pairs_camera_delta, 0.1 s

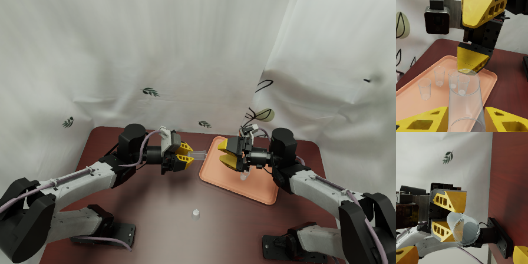R 78 66 758, -97 -9 21, 13 54 83, 70. L -26 74 752, 97 4 23, 12 76 -64, 25. Camera 871, 2 -55 -83

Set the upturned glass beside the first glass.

R: position x=+13 y=-6 z=-3 rotation rx=+7.5 ry=+10.0 rz=-3.4 grip=-1 | L: position x=-8 y=+22 z=-10 rotation rx=+5.9 ry=-5.3 rz=+8.2 grip=-2
